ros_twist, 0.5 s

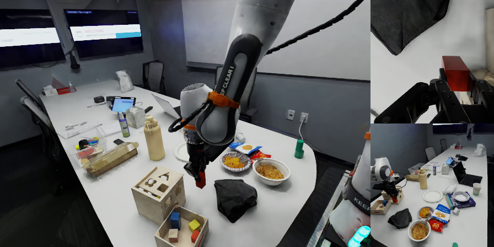R 436 150 142, 0 -1 -100, -16 99 -1, 29. Camera 42 499 615, 71 -56 -43, -65 -76 -10

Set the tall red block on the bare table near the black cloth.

twist: {linear: {x: 0.101, y: -0.080, z: -0.061}, angular: {x: 0.00, y: 0.00, z: -0.11}}
gripper: {position: 0.000}
